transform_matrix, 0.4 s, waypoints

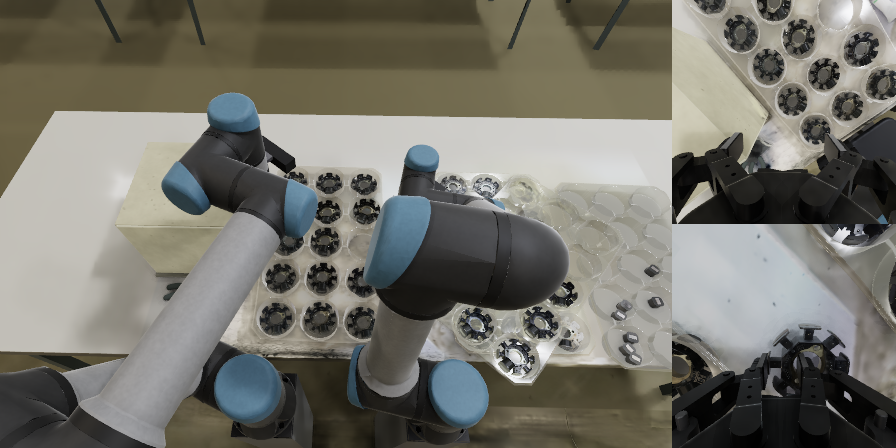R 466 -155 58, -1 0 -100, -72 -70 1, 29. L 333 204 297, 0 1 -100, -65 -76 -1, 85. Camera -136 29 987, 55 1 -84, 2 -100 0
right matrix: 0.699 -0.715 -0.006 0.466 -0.715 -0.699 -0.005 -0.155 -0.001 0.008 -1.000 0.058; gripper: 0.029
left matrix: 0.762 -0.648 0.000 0.333 -0.648 -0.762 0.009 0.204 -0.006 -0.007 -1.000 0.297; gripper: 0.085

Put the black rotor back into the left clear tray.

right matrix: 0.699 -0.715 -0.004 0.445 -0.715 -0.699 -0.004 -0.025 0.000 0.006 -1.000 0.085; gripper: 0.000
